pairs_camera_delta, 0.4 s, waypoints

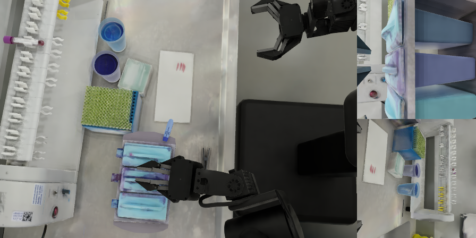R 171 -211 801, -96 12 24, -7 -98 20, 107. L -72 119 700, -89 -3 46, -13 98 -18, 18. Camera 879, 0 -19 -98

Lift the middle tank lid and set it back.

L: position x=-2 y=+14 z=-2 rotation rx=-0.1 ry=+0.0 rz=-0.2 grip=+1
